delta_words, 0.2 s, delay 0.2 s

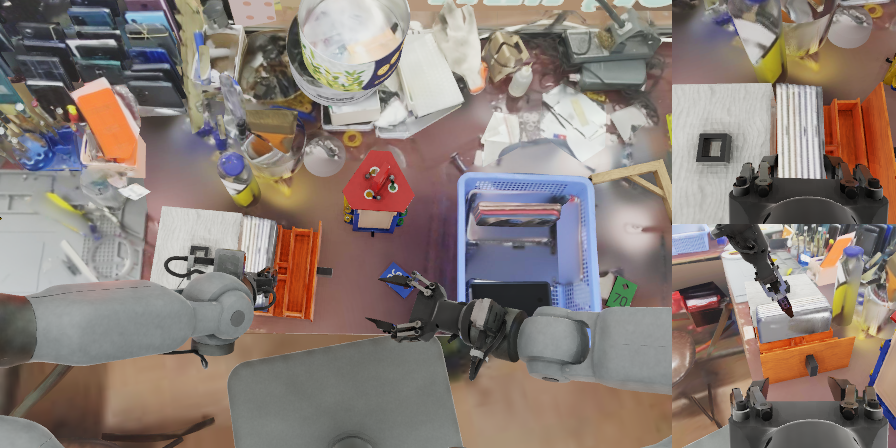R 69 1086 145, -77 58 27, 33 1 94, 69. L -145 1127 207, 4 92 40, 100 0 -10, 51. Camera 1228, 0 97 25, 100 0 0

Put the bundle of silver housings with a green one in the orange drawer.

R right 0 open 2 L down 6 near 1 tipaway 0 close 42
